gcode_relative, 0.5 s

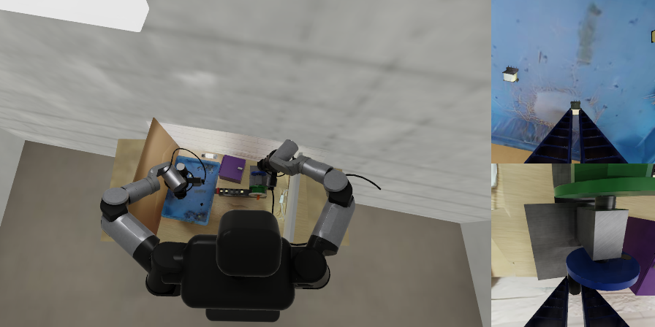R 433 -112 90, 0 17 -99, 2 99 17, 17. L 328 309 26, -1 1 -100, -98 -18 1, 10. Camera 66 -12 1362, 30 0 -95, 2 -100 1

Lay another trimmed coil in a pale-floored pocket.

T1 G91 G1 X0.0 Y0.0 Z0.0 A0.0 B0.0 C0.0 S0.0
T2 G91 G1 X1.4 Y-2.0 Z18.8 A-0.1 B-0.2 C0.1 S0.0
